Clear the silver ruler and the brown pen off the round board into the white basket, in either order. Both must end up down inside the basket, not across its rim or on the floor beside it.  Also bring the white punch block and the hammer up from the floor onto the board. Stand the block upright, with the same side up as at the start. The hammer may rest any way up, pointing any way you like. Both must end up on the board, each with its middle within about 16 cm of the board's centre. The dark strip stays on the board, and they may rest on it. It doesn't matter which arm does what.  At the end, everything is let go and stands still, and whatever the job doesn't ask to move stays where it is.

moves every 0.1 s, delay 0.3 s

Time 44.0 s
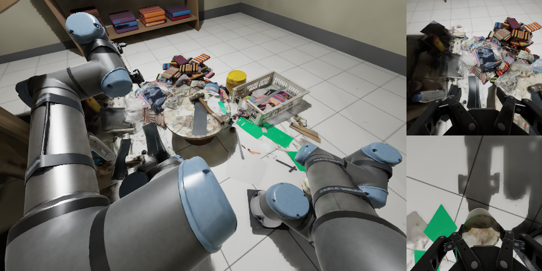C555 R628677296500600499437499422080 L411601384481588544592501539088

R460415551
R453416559
R448419564
R443422567
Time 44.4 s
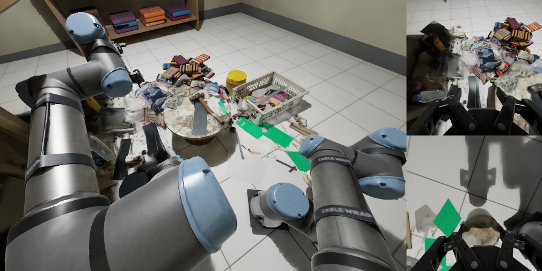C555 R625663302500600499437499422080 L411601384481588544592501539088

R439424568
R431430567
R424436565
R415445560
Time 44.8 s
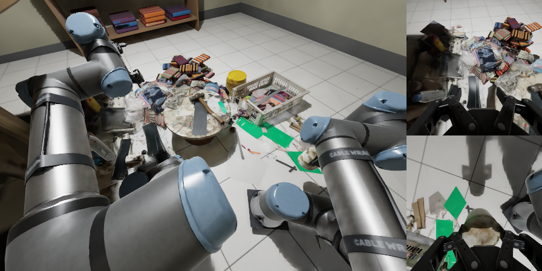C555 R615646315500600499437499422080 L411601384481588544592501539088

R408452556
R401460551
R397466546
R393472542
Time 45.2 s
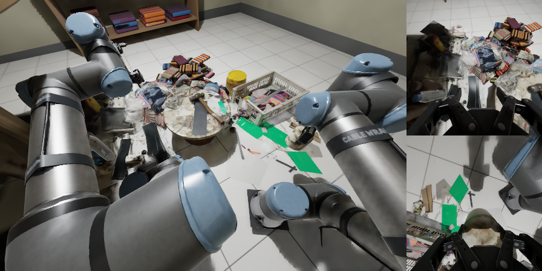C555 R596628333500600499437499422080 L411601384481588544592501539088

R390477538
R388482535
R386485533
R385488531
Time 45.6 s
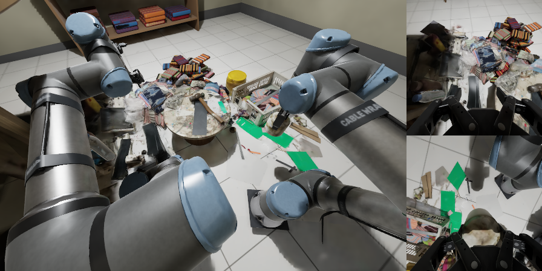C555 R576621344500600499437499422080 L411601384481588544592501539088

R384490529
R383492528
R383493528
R383498527
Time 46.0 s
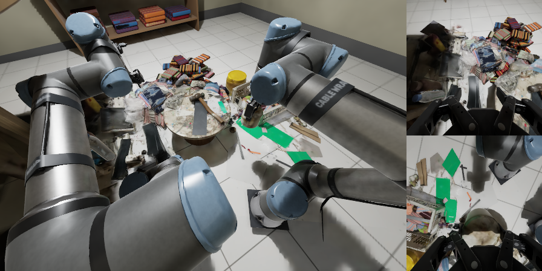C555 R546617354500600499437499422080 L411601384481588544592501539088

R384503527
R390518526
R396532524
R418546519
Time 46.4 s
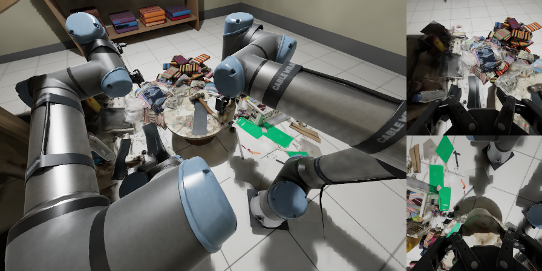C555 R522615361500600499437500422080 L411601384481588544592501539088

R439556513
R461551508
R478544504
R489530501500500500514
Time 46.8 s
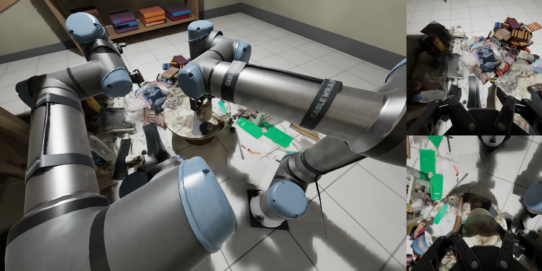C555 R496620367500600499437500422080 L411601384481588544592501539088

R494518500500500500507
R497510500500500500507
R498505499500500500507
R498502499500500500507
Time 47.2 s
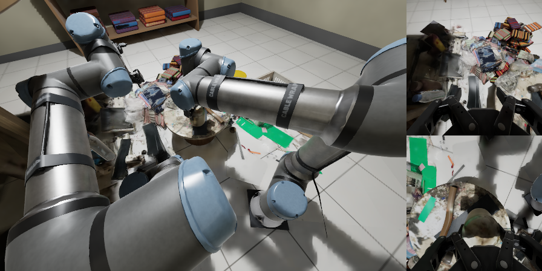C555 R487633369500600500437500422080 L411601384481588544592501539088

hold
hold
hold
R499486499
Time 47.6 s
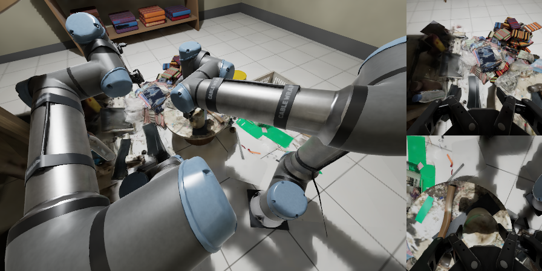C555 R487634370500600500437500422087 L411601384481588544592501539088

R500473499
R509448497
R518426495
R535417490
R550414487
R552427486
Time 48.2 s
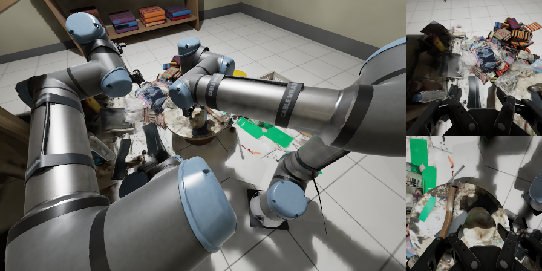C555 R487629369500600499437500422087 L411601384481588544592501539088

R549440487
R535459490
R522475494
R512485497
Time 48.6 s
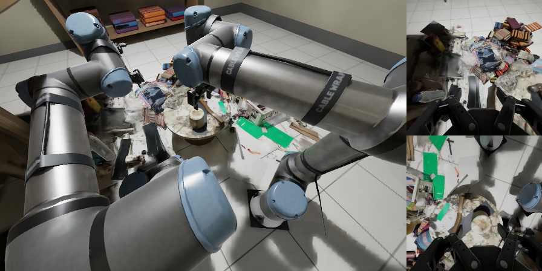C555 R497610366500600499437500422087 L411601384481588544592501539088

R506492499
R503495500
R502497500
R502497500
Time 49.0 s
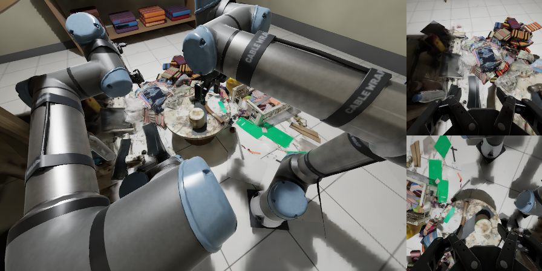C555 R503603364500600499437500422087 L411601384481588544592501539088

R501498500
R501498500
R501498500
R501498500
R501498500
R501498500
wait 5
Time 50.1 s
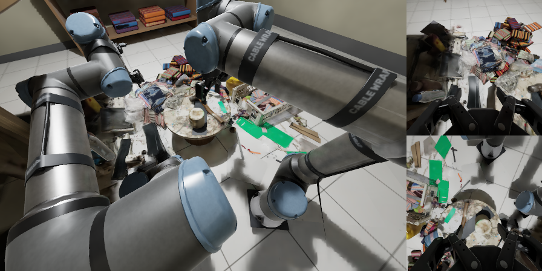C555 R504602364500600499437500422087 L411601384481588544592501539088

hold
hold
hold
hold
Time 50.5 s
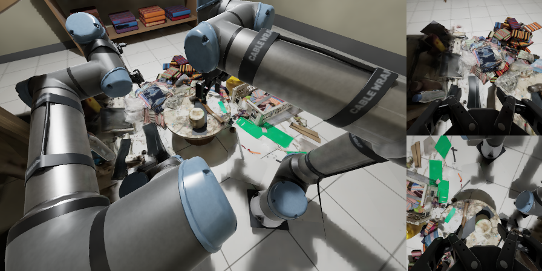C555 R504602364500600500437500422087 L411601384481588544592501539088

hold
hold
hold
hold
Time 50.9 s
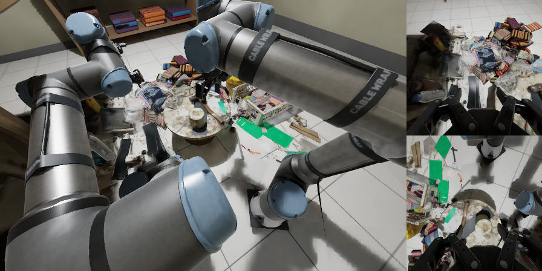C555 R504602364500600500437500422087 L411601384481588544592501539088

hold
hold
hold
hold
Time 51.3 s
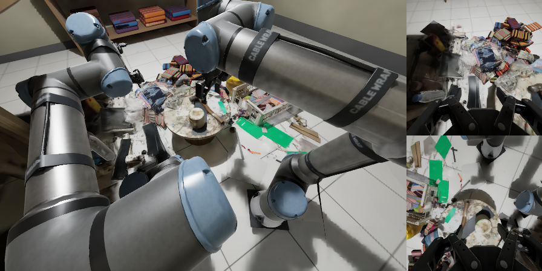C555 R504602364500600500437500422087 L411601384481588544592501539088

done
